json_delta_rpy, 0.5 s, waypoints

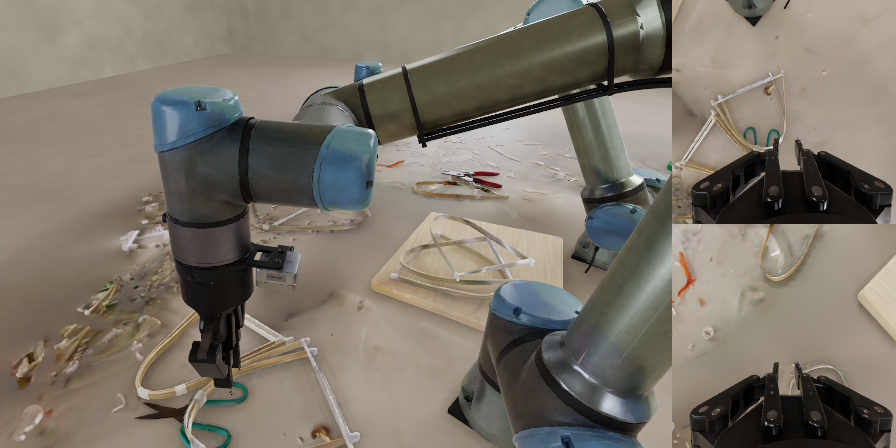R 658 -133 103, 4 -6 -100, -86 51 -7, 28. L 237 648 196, 2 4 -100, -65 76 2, 28. Camera -107 822 594, 60 -64 -48, -73 -68 0

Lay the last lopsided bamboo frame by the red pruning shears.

{"right": {"position": {"x": 52.9, "y": 123.1, "z": -22.1}, "rotation": {"roll": -0.5, "pitch": 0.0, "yaw": 9.8}}, "left": {"position": {"x": 0.0, "y": 0.0, "z": -0.1}, "grip": 0.31}}
